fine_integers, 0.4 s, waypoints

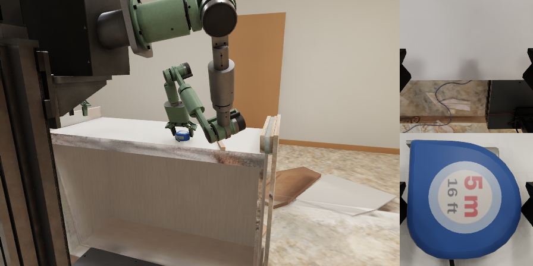R 444 -143 21, 51 1 -86, 2 -100 0, 75. L 406 446 89, 0 -3 -100, 2 -100 3, 75. Camera -641 -582 335, 92 30 -25, 31 -95 0
44432,-14330,2073,-30280,-353,-8220,7540,40631,44575,8913,31128,256,-6,7540

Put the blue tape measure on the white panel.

44432,-14330,1502,-30296,-248,-8221,7255,40778,44397,8921,31128,260,-6,7540
